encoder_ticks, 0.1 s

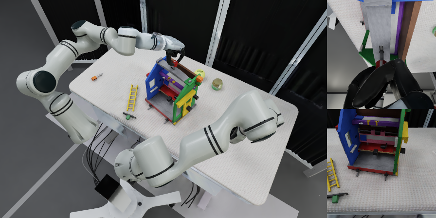R joints 68 -49 -14 -71 -1 -43 61, 413 -287 164, 55 82 -16, 15 -28 -95, 29, tips -17 96 111, -32 121 134, -29 87 77, -41 86 60, -60 81 54. L joints -79 -83 -77 -98 -40 86 -247, 458 6 306, -16 -46 -87, 97 -22 -7, 21, tips 16 96 109, 41 113 137, 36 84 80, 48 85 63, 64 81 53. Camera -136 -338 976, 46 31 -83, 57 -82 0
2827,1495,1892,1237,2034,1564,2743,29,-17,96,111,-32,121,134,-29,87,77,-41,86,60,-60,81,54,1144,1099,1175,929,1590,3024,-763,21,16,96,109,41,113,137,36,84,80,48,85,63,64,81,53

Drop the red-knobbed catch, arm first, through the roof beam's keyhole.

2827,1495,1892,1237,2034,1564,2743,34,-17,96,111,-32,121,134,-29,87,77,-41,86,60,-60,81,54,1179,1103,1170,900,1597,2995,-758,0,16,95,109,41,113,137,36,84,80,48,85,63,64,81,53
